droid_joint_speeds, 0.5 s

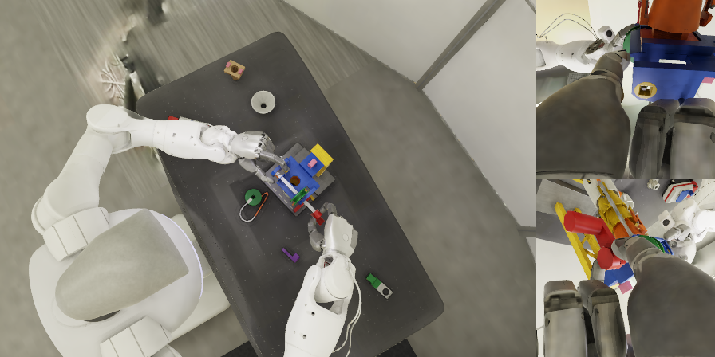R joints 112 -49 -24 89 -61 13 0, 531 -99 276, -7 49 -87, -98 -17 -2, 17, tips -45 -85 192, -44 -111 194, -23 -77 97, -4 -81 91, 15 -88 82. L joints 46 -46 28 89 -86 -37 28, 496 59 273, 34 -93 -16, 69 13 71, 51, tips -49 68 200, -48 131 199, -21 75 100, -1 76 94, 18 83 84. Camera 385 -87 1322, 8 14 -99, 87 -50 0

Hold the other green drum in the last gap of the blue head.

[0.00, 0.00, 0.00, 0.01, 0.00, 0.00, -0.01, 1.00, 0.001, -0.002, -0.001, 0.000, 0.000, 0.000, 0.000, 0.000, 0.000, 0.000, 0.000, 0.000, 0.000, 0.000, 0.000, 0.00, 0.00, 0.00, 0.00, 0.00, 0.00, 0.00, 0.48, 0.000, 0.000, 0.000, 0.000, 0.000, 0.000, 0.000, 0.000, 0.000, 0.000, 0.000, 0.000, 0.000, 0.000, 0.000]
